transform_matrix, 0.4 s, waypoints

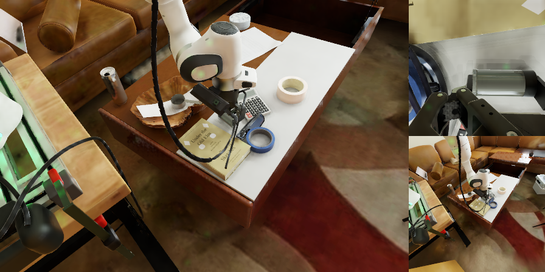R 558 -149 30, 1 1 -100, 2 100 1, 71. Camera 141 -592 699, 36 51 -78, 75 -65 -9
matrix: -1.000 0.019 0.009 0.558 0.019 1.000 0.011 -0.149 -0.009 0.011 -1.000 0.030; gripper: 0.071

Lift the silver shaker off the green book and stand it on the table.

matrix: -1.000 0.006 0.005 0.555 0.006 1.000 0.006 -0.151 -0.005 0.006 -1.000 0.030; gripper: 0.036
